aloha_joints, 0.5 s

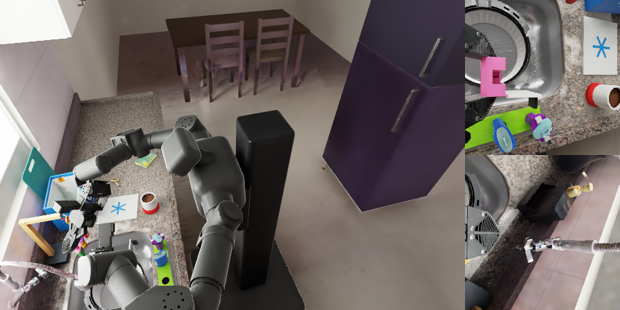R joints -67 -30 55 -103 -101 58 -45, 554 40 208, 59 46 -67, 62 -79 0, 0. L joints 57 118 58 -128 58 36 -43, 361 117 171, -5 -50 -86, -100 9 0, 47. Camera 96 690 1164, -19 -70 -69, -96 26 0
[0.992, 2.061, 1.009, -2.231, 1.020, 0.630, -0.755, 0.43, -1.170, -0.529, 0.963, -1.797, -1.761, 1.012, -0.786, 0.00]

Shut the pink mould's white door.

[0.989, 2.061, 1.012, -2.232, 1.023, 0.632, -0.755, 0.01, -1.096, -0.632, 0.932, -1.963, -1.748, 0.977, -0.757, 0.00]
